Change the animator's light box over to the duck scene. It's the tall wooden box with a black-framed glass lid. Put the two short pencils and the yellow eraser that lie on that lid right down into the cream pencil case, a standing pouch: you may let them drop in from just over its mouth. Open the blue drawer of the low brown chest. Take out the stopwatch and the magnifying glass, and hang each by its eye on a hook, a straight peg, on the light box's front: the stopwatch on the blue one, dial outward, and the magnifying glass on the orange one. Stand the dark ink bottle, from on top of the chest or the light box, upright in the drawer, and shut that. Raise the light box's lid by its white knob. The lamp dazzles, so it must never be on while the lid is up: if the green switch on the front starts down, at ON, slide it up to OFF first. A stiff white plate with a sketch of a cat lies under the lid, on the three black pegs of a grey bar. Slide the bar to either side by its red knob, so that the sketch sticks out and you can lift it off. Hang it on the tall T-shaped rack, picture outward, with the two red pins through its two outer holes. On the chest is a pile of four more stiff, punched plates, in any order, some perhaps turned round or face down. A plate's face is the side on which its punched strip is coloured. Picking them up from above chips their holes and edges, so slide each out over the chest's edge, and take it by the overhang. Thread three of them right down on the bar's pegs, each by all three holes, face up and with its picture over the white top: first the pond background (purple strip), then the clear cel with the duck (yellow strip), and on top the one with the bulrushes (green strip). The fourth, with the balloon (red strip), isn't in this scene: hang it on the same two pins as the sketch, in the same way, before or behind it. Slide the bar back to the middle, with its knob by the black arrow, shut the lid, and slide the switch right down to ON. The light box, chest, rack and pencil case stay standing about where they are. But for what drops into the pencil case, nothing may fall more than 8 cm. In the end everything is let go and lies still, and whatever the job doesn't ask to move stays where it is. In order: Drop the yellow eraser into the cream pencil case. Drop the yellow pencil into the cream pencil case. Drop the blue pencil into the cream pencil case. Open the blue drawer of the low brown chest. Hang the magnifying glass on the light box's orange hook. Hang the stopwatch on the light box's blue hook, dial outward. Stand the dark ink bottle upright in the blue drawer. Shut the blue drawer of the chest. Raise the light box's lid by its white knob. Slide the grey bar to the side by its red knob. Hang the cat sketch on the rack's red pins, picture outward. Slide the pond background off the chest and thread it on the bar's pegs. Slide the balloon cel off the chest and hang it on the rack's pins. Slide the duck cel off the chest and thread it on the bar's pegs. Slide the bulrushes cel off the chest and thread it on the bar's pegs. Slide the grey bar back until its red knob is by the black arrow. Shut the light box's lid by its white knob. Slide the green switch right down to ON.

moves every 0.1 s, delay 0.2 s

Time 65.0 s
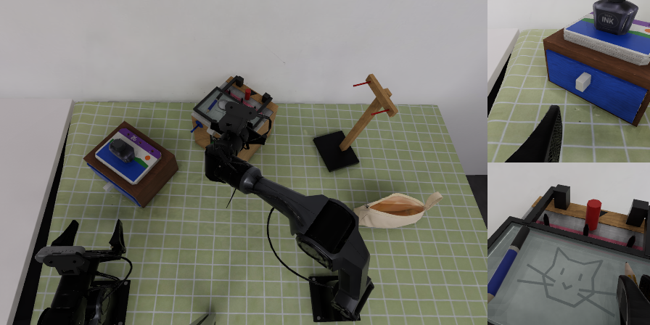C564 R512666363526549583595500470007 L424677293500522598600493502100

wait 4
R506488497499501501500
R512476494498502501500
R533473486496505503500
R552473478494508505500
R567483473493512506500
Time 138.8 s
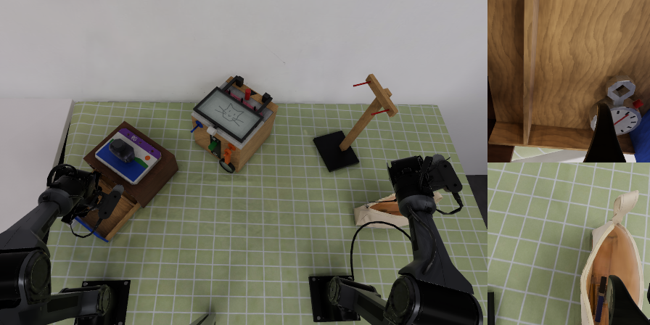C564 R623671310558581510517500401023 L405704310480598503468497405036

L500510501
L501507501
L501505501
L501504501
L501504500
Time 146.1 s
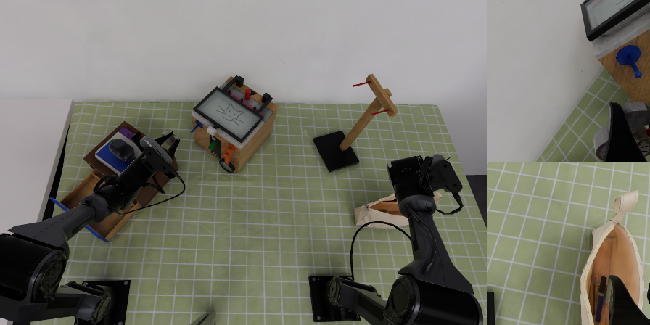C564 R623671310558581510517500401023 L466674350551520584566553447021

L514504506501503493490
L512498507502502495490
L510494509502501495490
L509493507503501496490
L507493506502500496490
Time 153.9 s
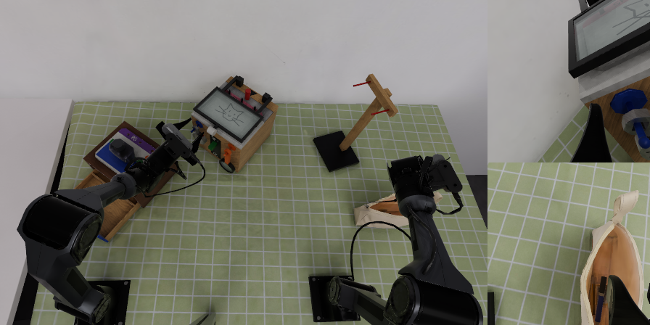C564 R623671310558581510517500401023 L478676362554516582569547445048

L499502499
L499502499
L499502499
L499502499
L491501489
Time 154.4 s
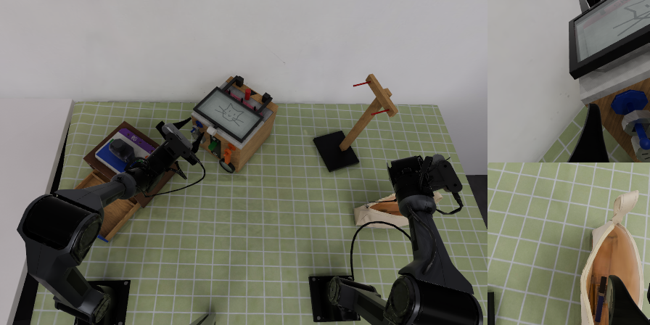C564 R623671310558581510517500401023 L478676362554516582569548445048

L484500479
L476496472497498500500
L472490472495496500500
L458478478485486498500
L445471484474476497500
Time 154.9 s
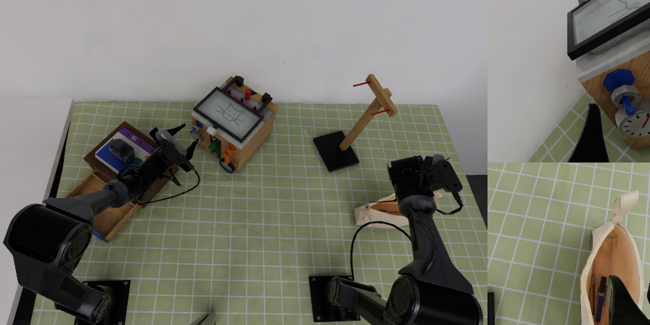C564 R623671310558581510517500401023 L472675355553518583570547446048

L436473485465469495500
L433477485462466493500
L439483481463468492500
L447488478465472492500
L458492477470476492500
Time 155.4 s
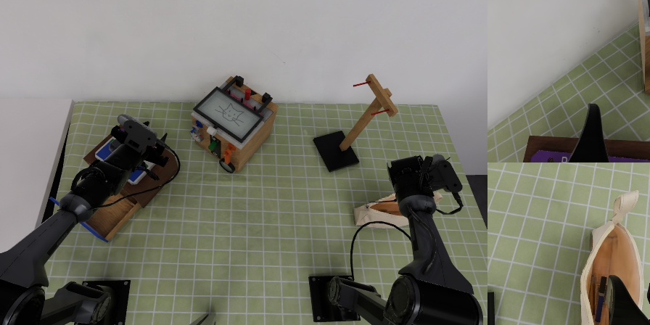C564 R623671310558581510517500401023 L449662349522551583590523462048

L465494478473480493500
L472496481477484494500
L476498483480487495500
L481502487484489497500
L484504489486491498500
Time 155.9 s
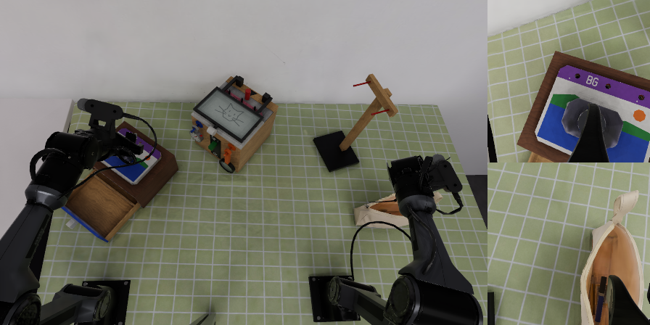C564 R623671310558581510517500401023 L435657341507576564598505483048

L487504492489493498500
L489504494491494498500
L491504496493495498500
L492504497495496499500
L494503498496496499500
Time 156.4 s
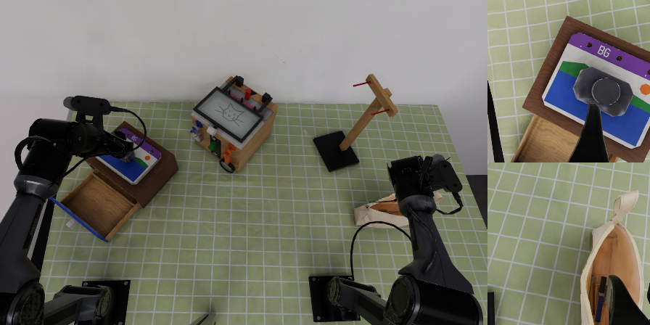C564 R623671310558581510517500401023 L431657337505584553600501490048

L495503499497497500500
L496503500497497500500
L496503501
L496503501
L496503500
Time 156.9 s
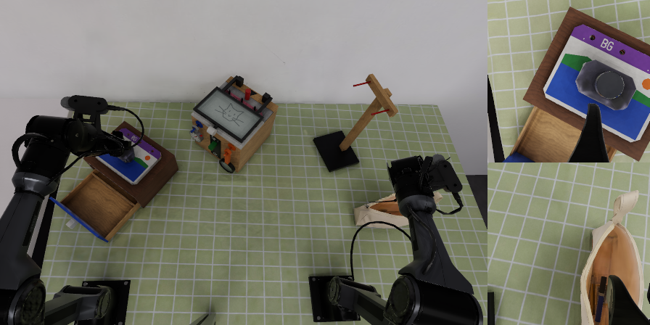C564 R623671310558581510517500401023 L430657337504586551600500492048

L496503500
L496503500
L496503500
L496503500
L496503500
L497502500
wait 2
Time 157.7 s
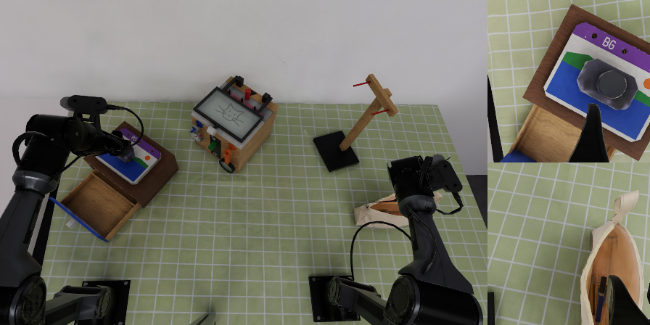C564 R623671310558581510517500401023 L430657337504586550600499494048

hold
L499511505
L499521510
L499526512
L499525513
L499520511
L500516510
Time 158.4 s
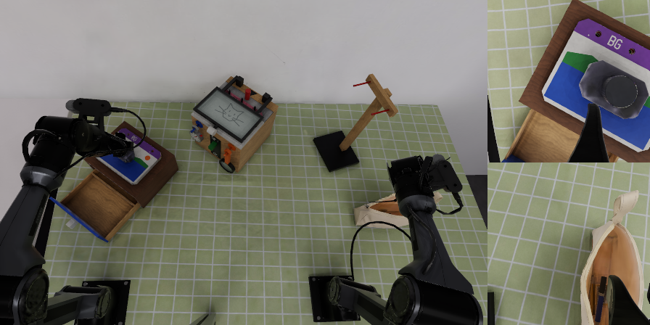C564 R623671310558581510517500401023 L430664339503587549600499494048

L500513508
L500510507
L500507505
L500505504
L500504504
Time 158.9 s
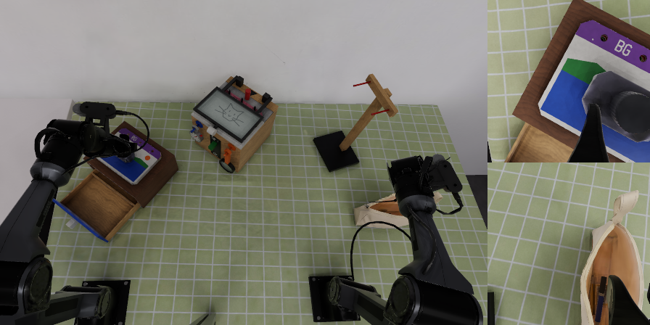C564 R623671310558581510517500401023 L429670342503587549600499495048

L500504504
L500503503
L500502502
L500502501
L500502501
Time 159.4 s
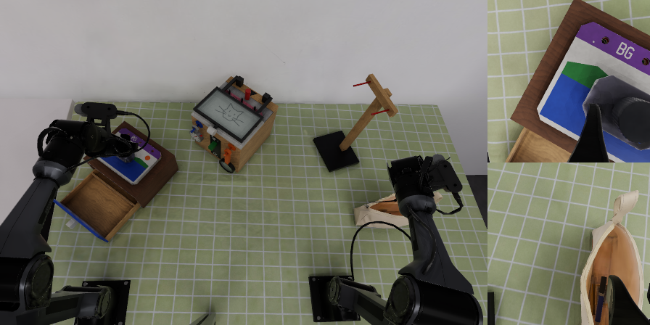C564 R623671310558581510517500401023 L429671342503587549600499495048

hold
hold
hold
hold
hold
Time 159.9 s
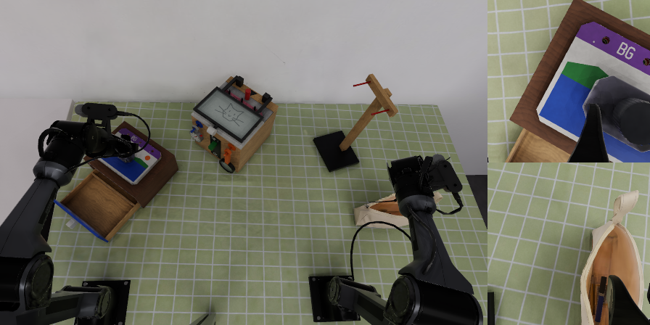C564 R623671310558581510517500401023 L429672343503587549600499495048

hold
L500499500500501500494
L500499500500501500494
L500499500500500500488
L500499500500500500488
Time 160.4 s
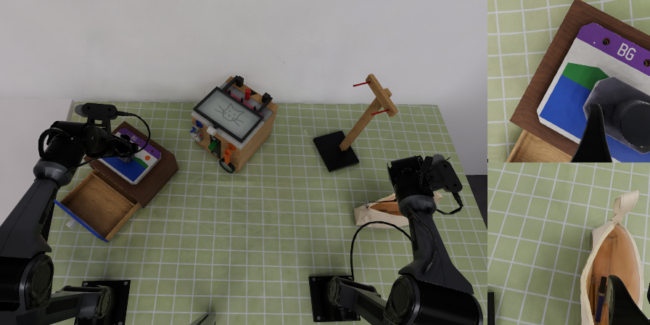C564 R623671310558581510517500401023 L429672343503587550600500495045

L500499500500500500488
L501499500500501500488
L501499500500501500488
L500499500500500500488
L500499500500500500494
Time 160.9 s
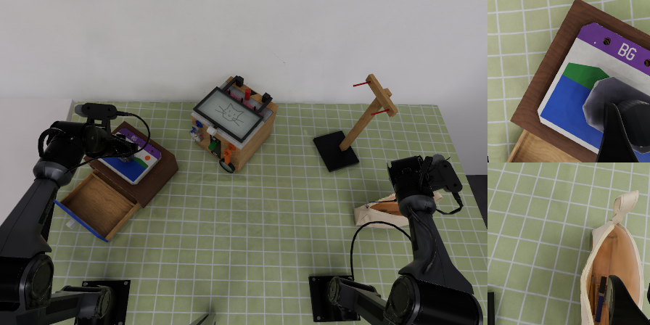C564 R623671310558581510517500401023 L429672343503587550600500495026

L501499500500500499494
L501499500500500500494
L500499500500500500504
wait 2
L500486499
L500473497501500500500
L487471481503497500500
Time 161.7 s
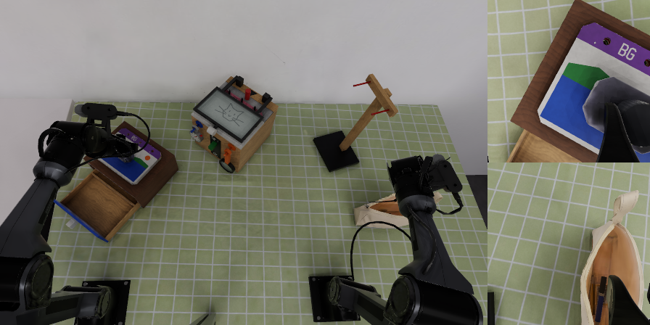C564 R623671310558581510517500401023 L429672343503587550600500495026

L475473466505494500500
L465486450504489500500
L461499440502487501500
L466518444500486500500
L471531453498486499500
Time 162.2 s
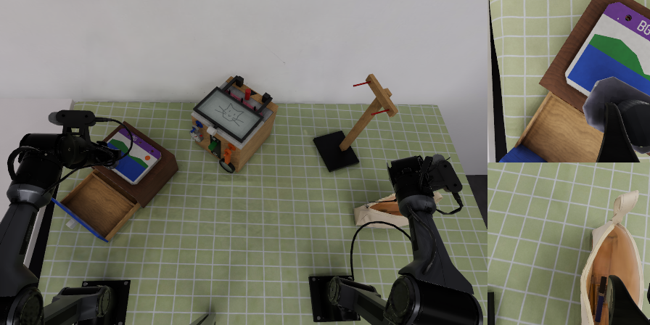C564 R623671310558581510517500401023 L419665328497585552600500506026

L482540472499490499500
L489542487501494499500
L495538498503497500500
L498535504504498500500
L499529506503499500500
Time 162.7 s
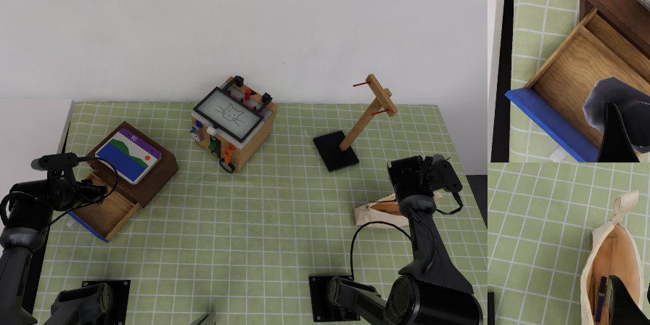C564 R623671310558581510517500401023 L411682313491588547598500518026

L499525506
L499519505
L500516505
L500512505
L500509505
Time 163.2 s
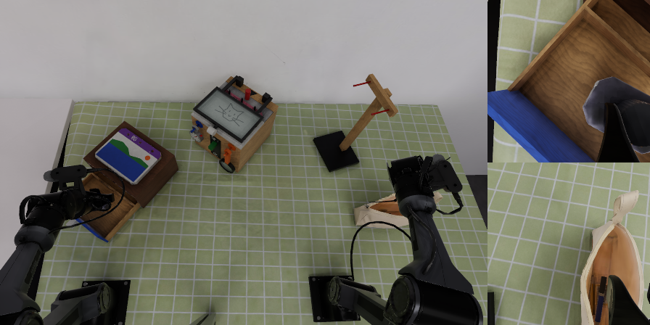C564 R623671310558581510517500401023 L411694313491587548598500519026

L500505504
L500504504
L500502503
L500502503
L500500503
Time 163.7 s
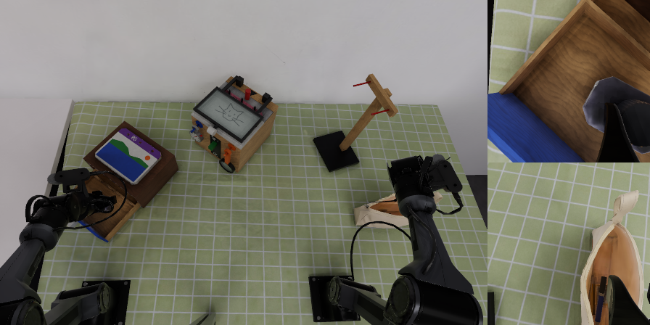C564 R623671310558581510517500401023 L411697314491587548598500519026

L500500503
L500500502
L501500502
L501500502
L501500502
hold
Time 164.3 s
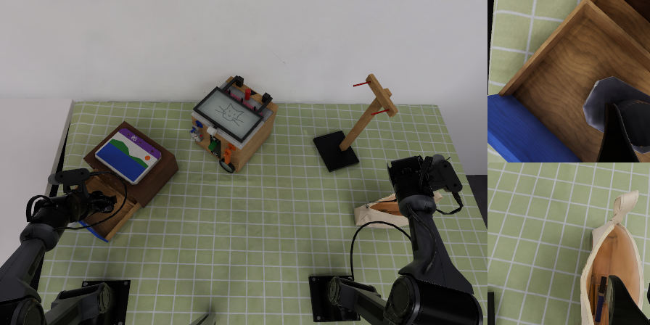C564 R623671310558581510517500401023 L411697314491587549598499519026

hold
hold
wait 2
L500500501500500500524
L500500501500500500524
L500500501500500500513
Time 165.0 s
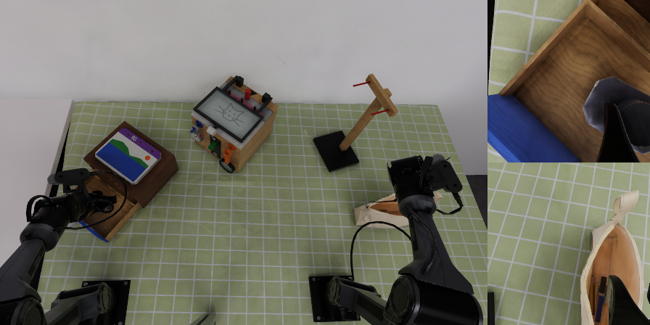C564 R623671310558581510517500401023 L411698314491587549598499520031

hold
hold
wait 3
L502486495
L502473490
L502463486
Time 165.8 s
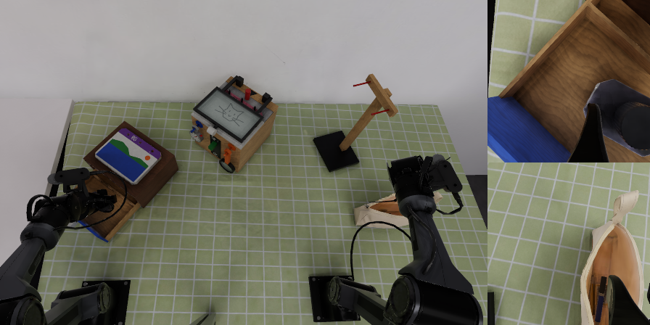C564 R623671310558581510517500401023 L411697314490586550598499520049

L501460483499502501500
L480473474493511506500
L460486466488519511500
L456500457486529510500
L473502467490525505500
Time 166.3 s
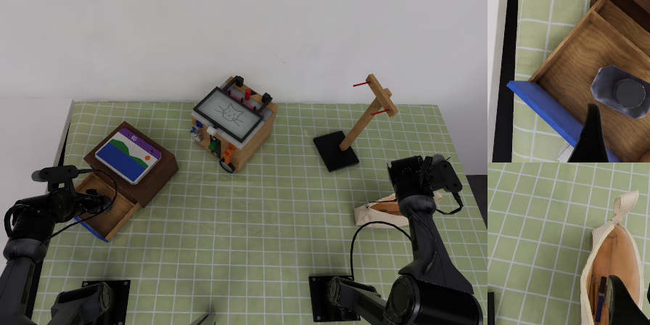C564 R623671310558581510517500401023 L405685307489588546599506512049

L477505462490530502500
L485510466493534497500
L491515469495539493500
L504520484500537489500
L511523496504532488500
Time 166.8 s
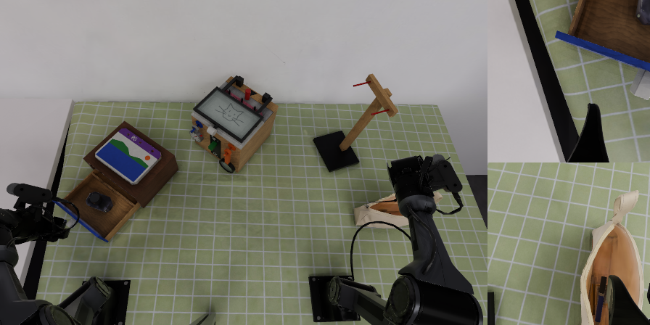C564 R623671310558581510517500401023 L394687293501593536596509475049

L515527508505521491500
L518531513503511493500
L521524521502504496500
L522515527
L524506531
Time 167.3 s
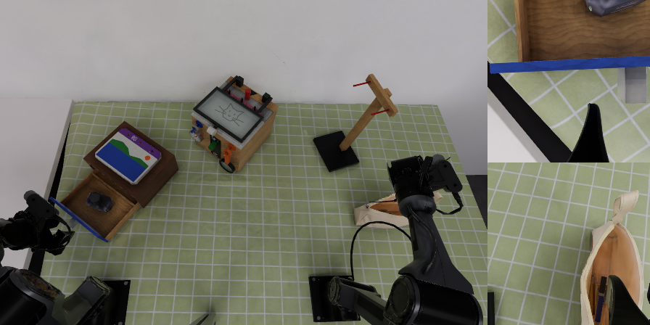C564 R623671310558581510517500401023 L398699294524591534582500443049

L526502532
L527500533501498498500
L527499534501498498500
L526499533501498498500
L525498532501498497500
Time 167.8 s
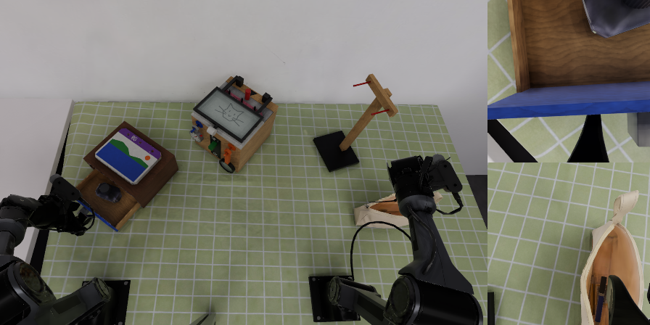C564 R623671310558581510517500401023 L406701307523591534582502442049

L522498528501498497500
L520498524
L517498519
L514498515
L511499512
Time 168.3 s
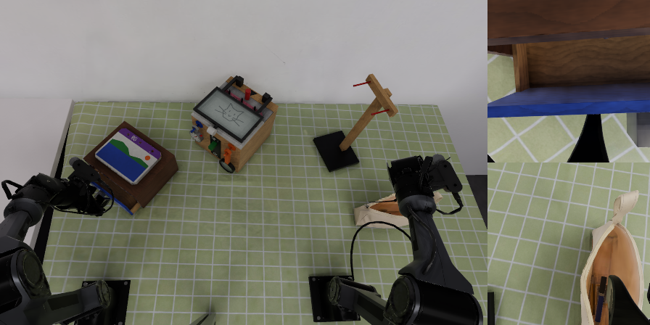C564 R623671310558581510517500401023 L414701318524591535582500443049

L509499510
L507498508
L506498507
L506499506
L505498505
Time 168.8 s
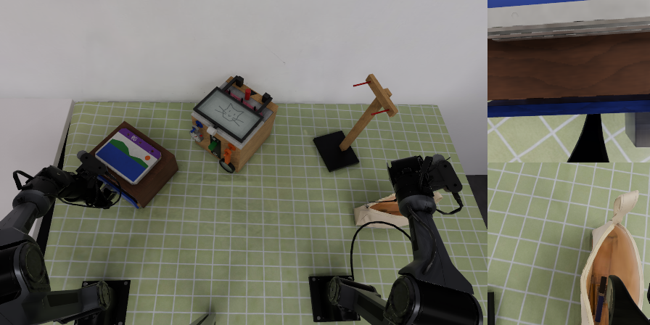C564 R623671310558581510517500401023 L417701321524591535583500443049

L505498505
L505498505
L505498506
L505499506
L505497505
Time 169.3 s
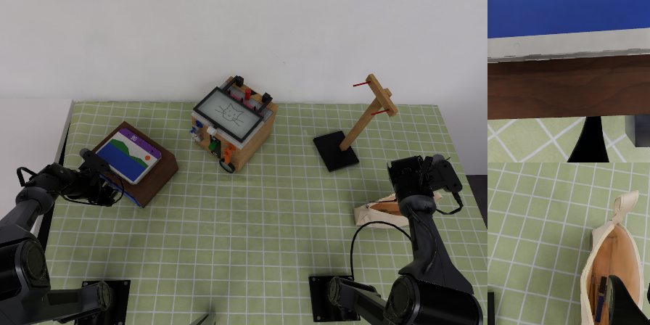C564 R623671310558581510517500401023 L418701323524591534582500443049

L505494504
L502488500
L499482496
L497479494
L495480492
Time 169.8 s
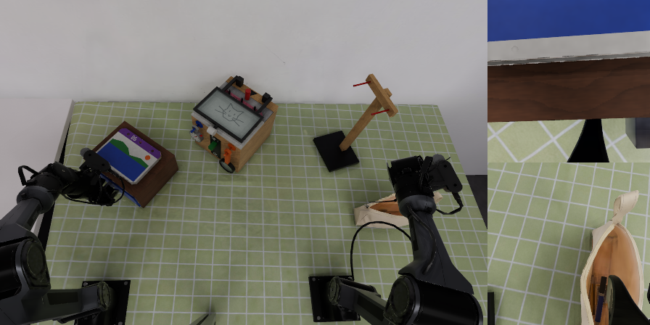C564 R623671310558581510517500401023 L418700323523591534582500443049

L495486491
L496489491
L498491493
L499492494
L499493495
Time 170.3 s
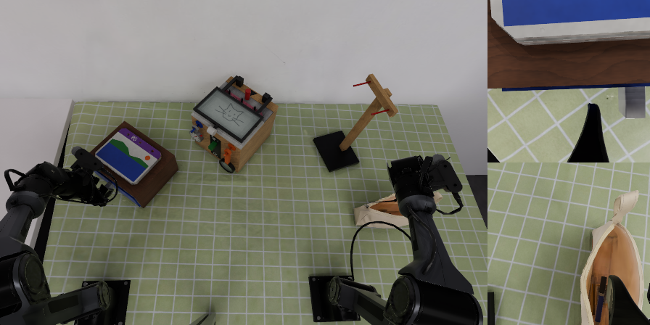C564 R623671310558581510517500401023 L416694321523590536583500444049

L499493496
L499495497
L500496497
L500496497
L500496497
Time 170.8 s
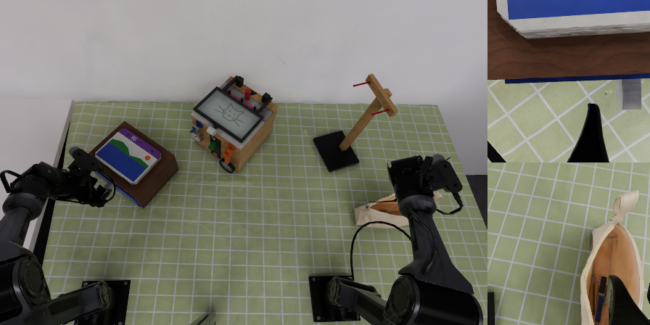C564 R623671310558581510517500401023 L415693320523590536583500444049

L501496497
L501496497
L501496498
L501497498
L501497498
L501497497
L501497497
L501497498
L501497497
L501497498
L501497497
L501497497
L501497497
L501497498
L501497498
L501497498
L500497498
L500497498
L500498499
L500498499
L500498499
L507483490504498504494
L514469481507496509494
L534460487512494506490
L551460496514494501493
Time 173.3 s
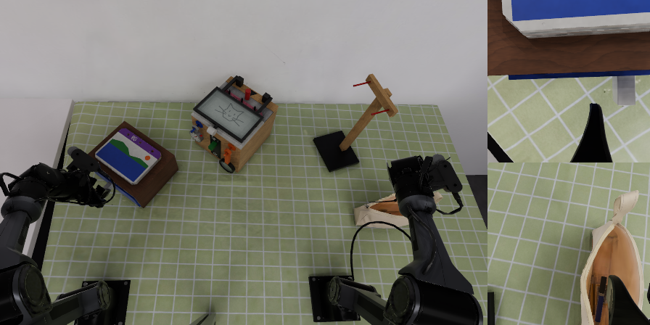C564 R623671310558581510517500401023 L417688318519590540584506446043

L563465511515494493500
L567470521516495488500
L569473530517496485500
L570474535518497483500
L568477537519498482500
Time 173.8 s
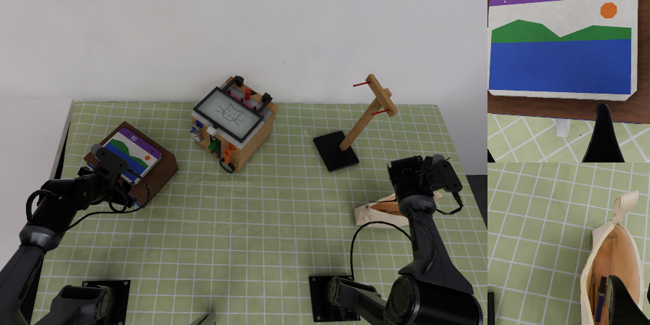C564 R623671310558581510517500401023 L442675322521579557587512452037

L566479538519499481500
L561479535520502481500
L556479532520505482500
L548480524519508483500
L542482518518511484500
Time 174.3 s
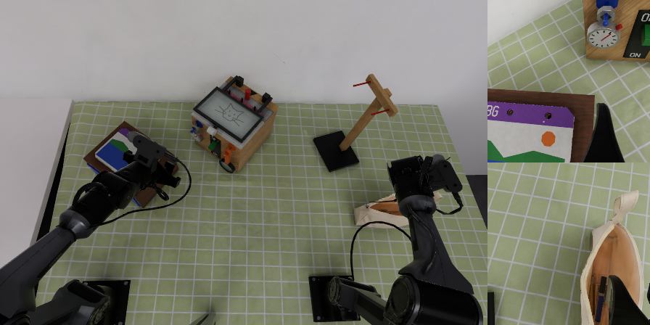C564 R623671310558581510517500401023 L467668337537556574588504453037

L535486513515512486500
L532493508511513489500
L525499507506510492500
L517501509504505495500
L511500509502502496500
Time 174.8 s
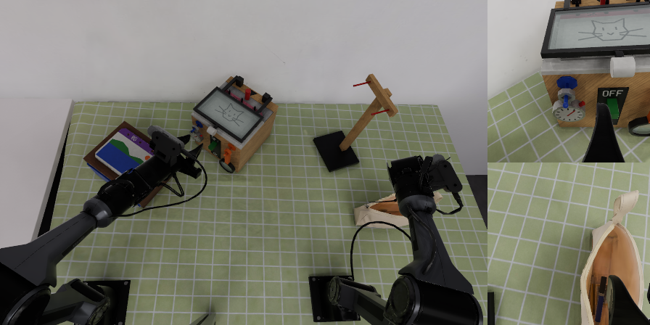C564 R623671310558581510517500401023 L482664343555533576581501441037

L509498509502501498500
L506497508
L504497507
L504497505
L504497504
